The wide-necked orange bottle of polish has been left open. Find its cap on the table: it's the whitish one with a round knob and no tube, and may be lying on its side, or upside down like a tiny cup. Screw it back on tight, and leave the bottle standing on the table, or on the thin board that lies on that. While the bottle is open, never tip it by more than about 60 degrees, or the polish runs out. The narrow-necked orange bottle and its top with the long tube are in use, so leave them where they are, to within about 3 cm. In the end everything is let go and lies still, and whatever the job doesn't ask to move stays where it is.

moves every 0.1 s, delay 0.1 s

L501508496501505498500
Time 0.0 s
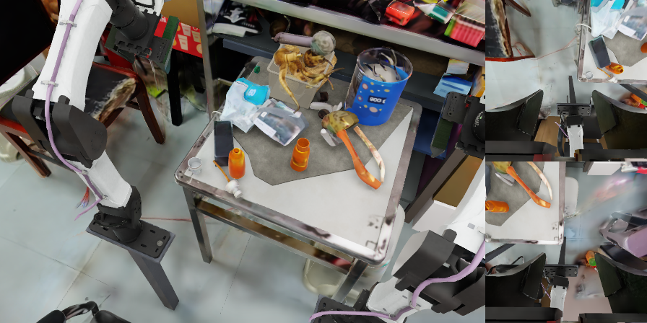C554 R601642351518588545592500462087 L449642418519587546592499462087

L503516491503510496500
L506523485505517493496
L507520483510522490500
L510518484514526488494
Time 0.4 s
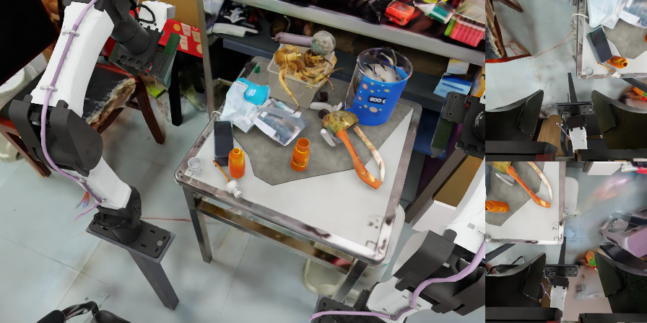C554 R601642351518588545592500462087 L449651414525588541589496454085

L512519486515528488500
L515520487514529487495
L515521488514529487500
L516521487514530487495
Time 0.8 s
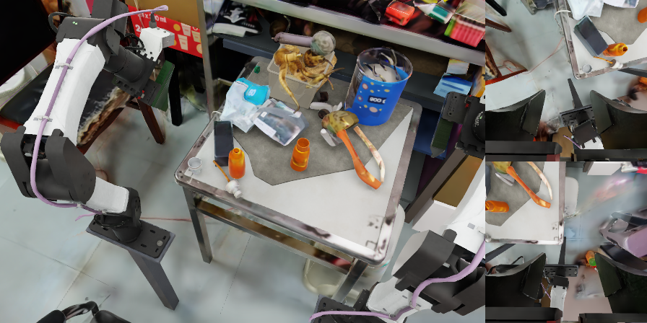C554 R601642351518588545592500462087 L449662407542582539576492435079

L516521486514530487500
L516520485514531487495
L515521483514531486500
L515522482514531486495
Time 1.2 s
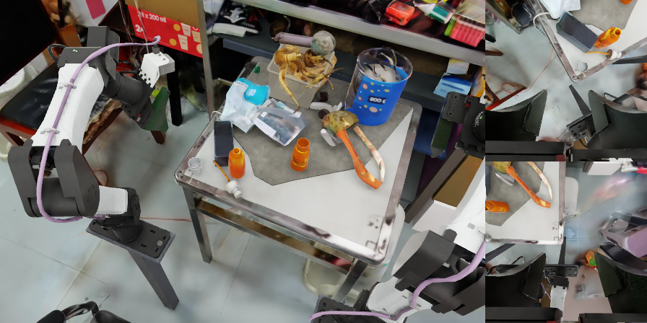C554 R601642351518588545592500462087 L451672402559574532556490418073

L516522480514530486500
L518524480514529486495
L518525481511525487500
L515517487508519489500
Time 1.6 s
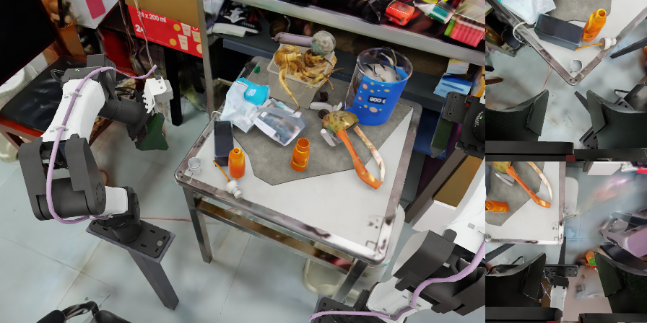C554 R601642351518588545592500462087 L453683397573565521532494406067

L514514493506512491500
L514512498505507493500
L514513497503504494500
L513511499502503494500
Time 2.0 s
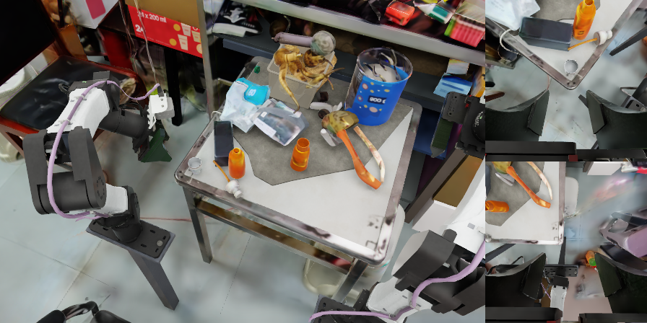C554 R601642351518588545592500462087 L455691395577562515521498402066

L512507499501502494500
L512504498500501494500
L512504496498501494500
L512504495498501494500
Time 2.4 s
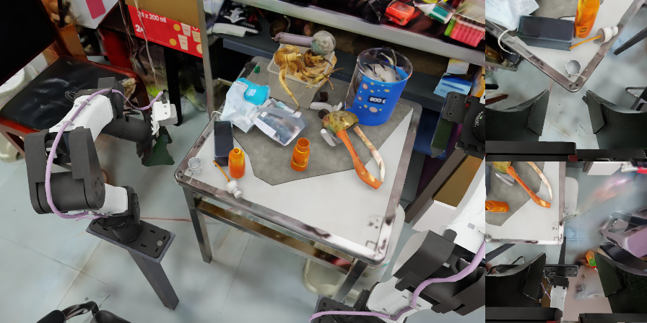C554 R601642351518588545592500462087 L456695396578561516519501402066

L511504495497501494500
L511504495497501494500
L511501494497501495500
L510499493497501495500
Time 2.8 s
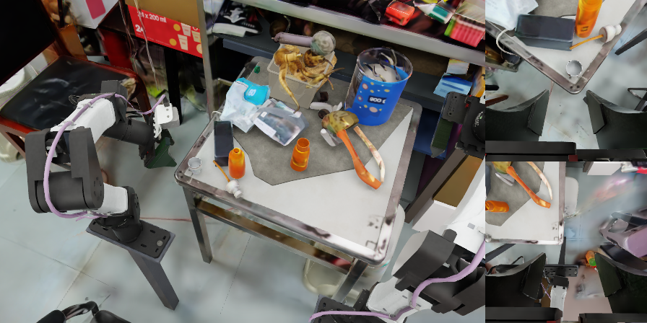C554 R601642351518588545592500462087 L457697396578561517519502402066

L509498493496501495500
L508497493496501495500
L508497492496501495500
L508497492496501495500
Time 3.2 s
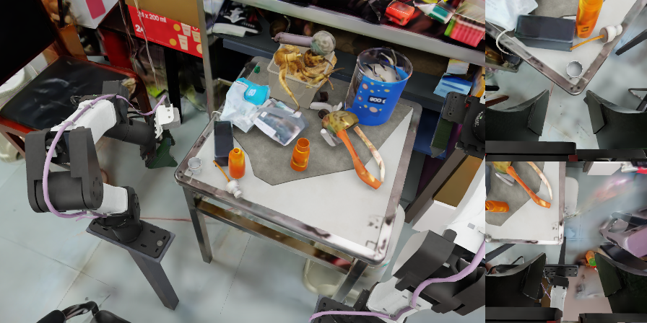C554 R601642351518588545592500462087 L457698397578560517519503402066

L507498493496501495500
L505498493497500496500
L503499494497500498500
L502500495
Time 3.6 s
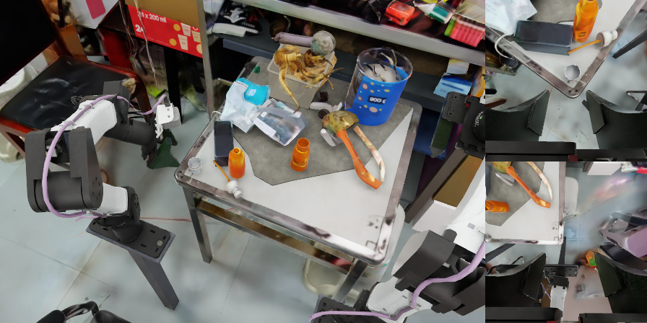C554 R601642351518588545592500462087 L459697396580558515519500402066

L501500497
hold
hold
hold
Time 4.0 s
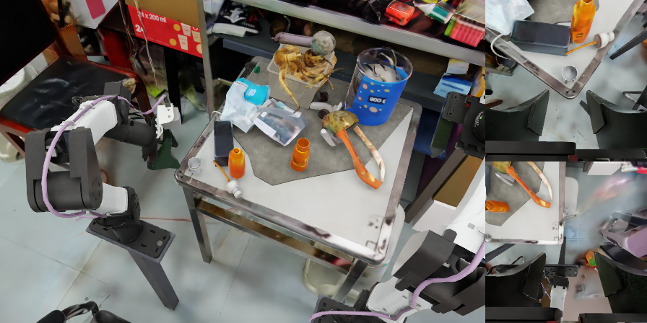C554 R601642351518588545592500462087 L459697395581557514519498402066

hold
hold
L507509501
L515518502
L519522505
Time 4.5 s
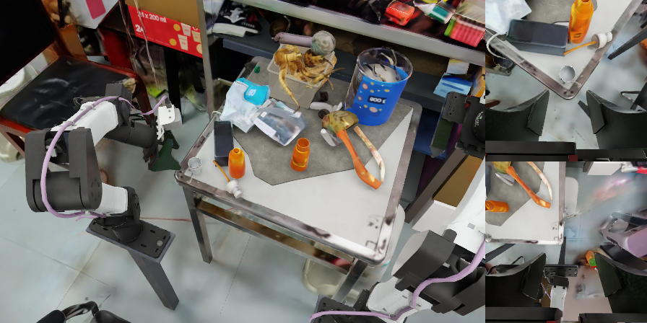C554 R601642351518588545592500462087 L461699393581557512517495402066

L516519513505498501500
L511514520507496501500
L508511523508496502500
L506509521507496502500
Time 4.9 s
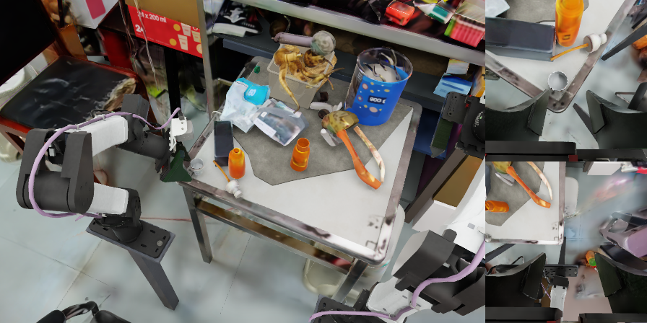C554 R601642351518588545592500462087 L467706390582557508515492401066

L504508519507496502500
L503508517506496502492
L503508517506497502492
L504507517505498502495
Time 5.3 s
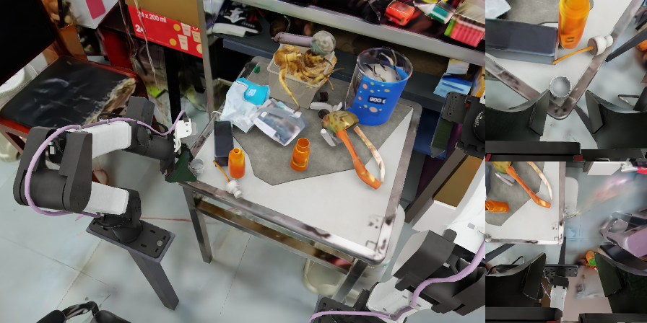C554 R601642351518588545592500462087 L469708391582556510516493402061

L502506516505498502500
L502505515506497502500
L502505514506497503500
L501504514505498503491
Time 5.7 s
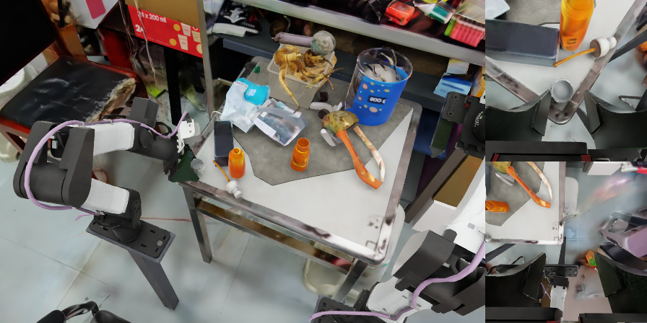C554 R601642351518588545592500462087 L471710392582556509516493402058

L499502515506498502491
L498501515506497502495
L498500515506498502500
L498501514505498502500
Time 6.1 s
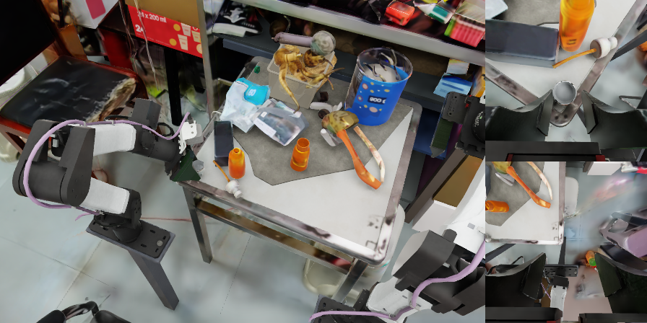C554 R601642351518588545592500462087 L472710392582556510516493402049

L498501513505498502500
L498500512505498502495
L498499509504498501495
L499499506
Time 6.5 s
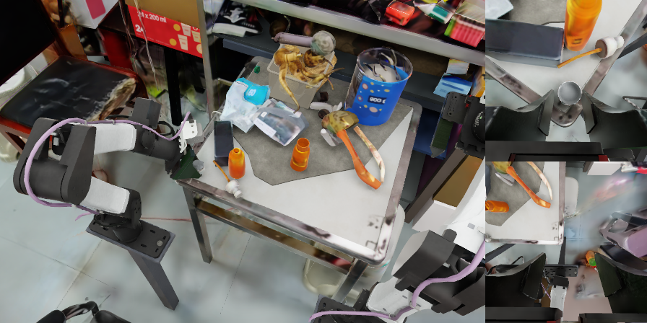C554 R601642351518588545592500462087 L471711394581557512518496402046

L499499503
hold
hold
L500500500500500500460
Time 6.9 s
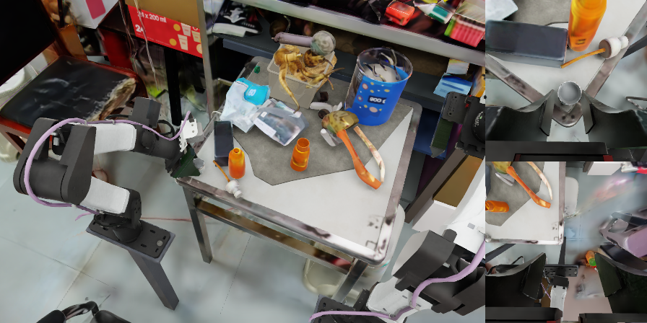C554 R601642351518588545592500462087 L471711395581557514518498402045

L500500499500500500460
L500500500500500500465
L500500500500500500465
L500500500500500500465
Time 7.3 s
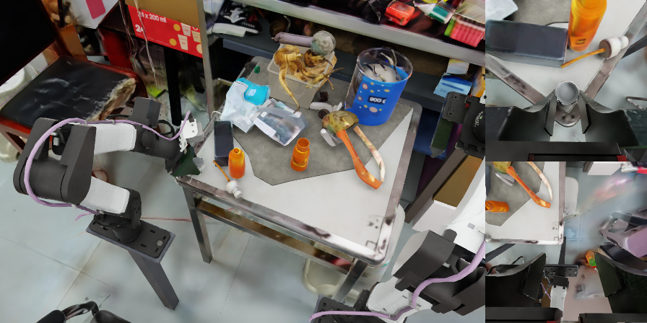C554 R601642351518588545592500462087 L471711395581557514518498402037

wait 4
L500500500500500500514
L500500500500500500513
L500500500500500500512
hold
hold
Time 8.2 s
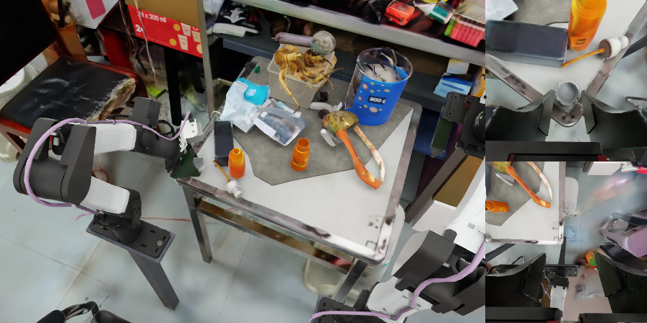C554 R601642351518588545592500462087 L471711395581557514518498402048

hold
L503499500
L505497501
L507496502
L506496502
L504496502
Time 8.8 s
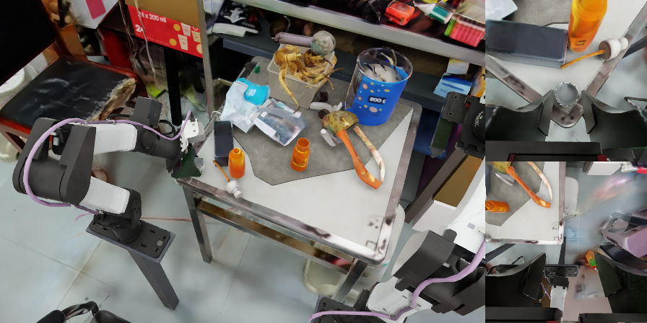C554 R601642351518588545592500462087 L472711395580558514519497402048

L503497503
L503497503
L503496503
L503497502
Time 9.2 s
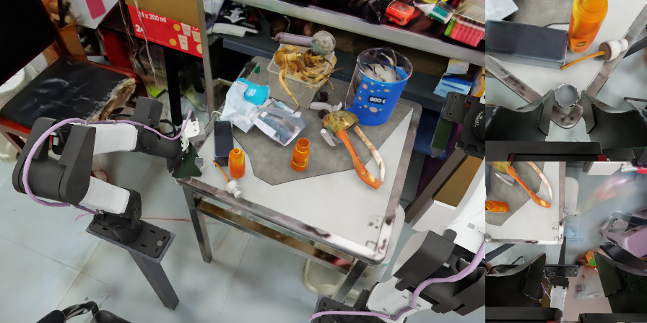C554 R601642351518588545592500462087 L472711395580558514520497402048

L502497502
L502497502
L501497503
L501497502
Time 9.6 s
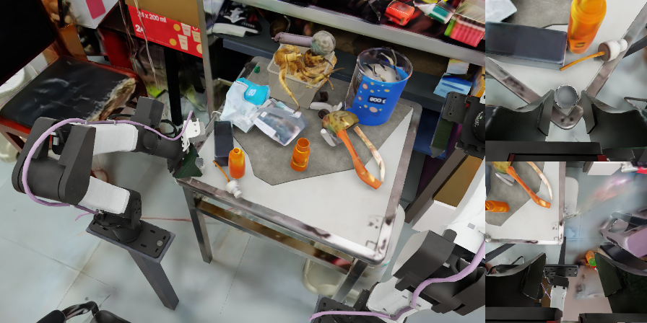C554 R601642351518588545592500462087 L473710395580558514519497402048

L501497503501500500496
L501497503
L500497502
hold
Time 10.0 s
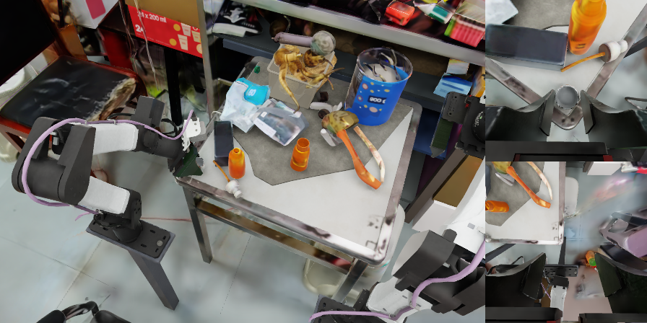C554 R601642351518588545592500462087 L473710396580558514519498402045

hold
hold
L500500500500500500460
L500500500500500500460
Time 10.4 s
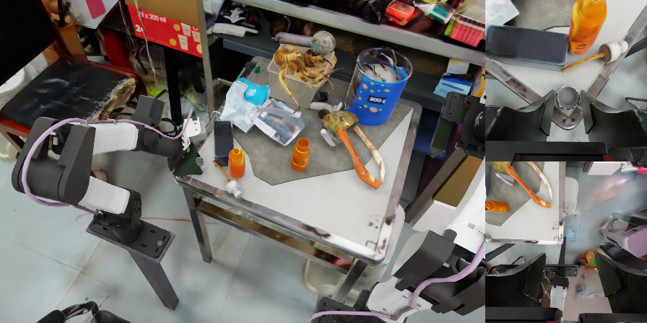C554 R601642351518588545592500462087 L473710396580558514519498402041

L500500500500500500465
L500500499500500500465
L500500500500500500465
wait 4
L500485499
L500470499
L500468499
